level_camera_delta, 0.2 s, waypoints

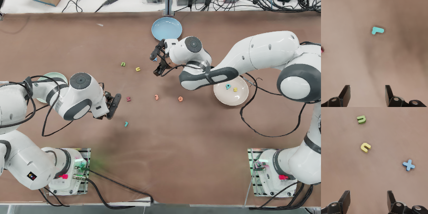R -30 934 555, -42 88 22, 50 3 86, 55. L -297 931 309, -1 100 2, -32 1 -95, 53. Camera 1036, -2 94 33, 100 2 0

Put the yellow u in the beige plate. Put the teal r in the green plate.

R416521533503496500499 L573511460498521499499
